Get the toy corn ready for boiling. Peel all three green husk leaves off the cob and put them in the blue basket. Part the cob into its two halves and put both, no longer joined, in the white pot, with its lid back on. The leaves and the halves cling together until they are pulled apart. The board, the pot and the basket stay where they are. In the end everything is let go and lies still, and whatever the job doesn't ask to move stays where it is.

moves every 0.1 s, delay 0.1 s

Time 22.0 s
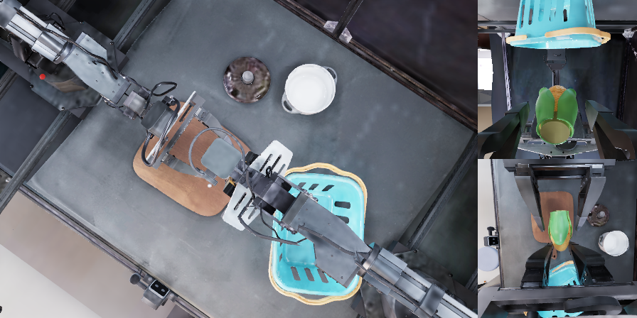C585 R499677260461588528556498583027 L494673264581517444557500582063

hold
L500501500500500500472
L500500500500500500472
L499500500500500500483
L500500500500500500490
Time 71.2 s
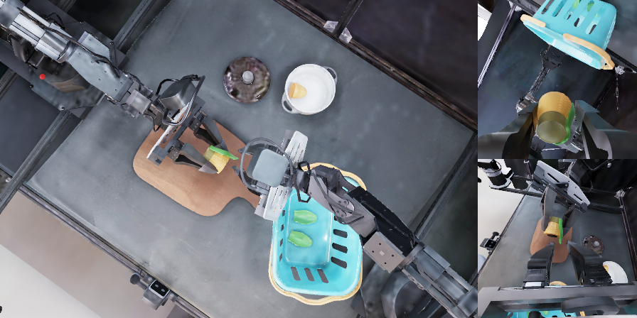C585 R499674266425558533537495593023 L494674264581517444542549576039

R495507504
R496507503
R498506501
R499506501
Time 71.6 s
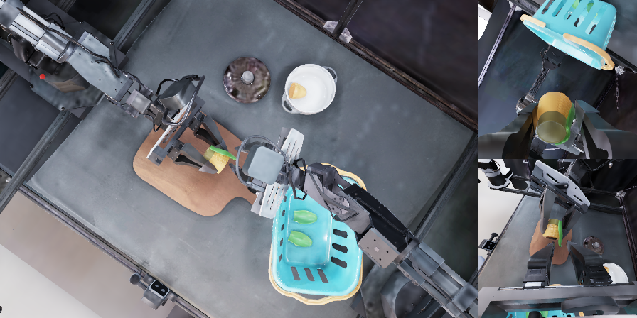C585 R498674266425558532537495593023 L494674264581517444542549576039

R500505501
R500505501
R500505501
R500505501
R500502501
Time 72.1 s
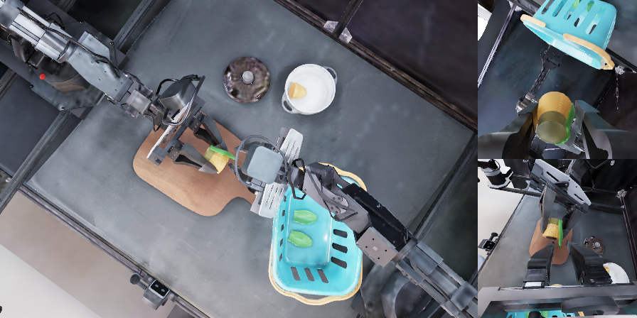C585 R498675267426559532537495593023 L494674264581517444542549576039

hold
hold
R500500500500501500476
R500500500500501500476
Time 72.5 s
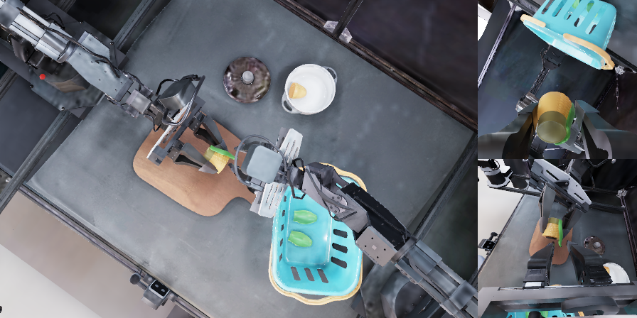C585 R498676267426559532537495593017 L494674264581517444542549576039

R500501500500500500490
R500500500500500499495
R500500500500500499495
R500501500500500500495
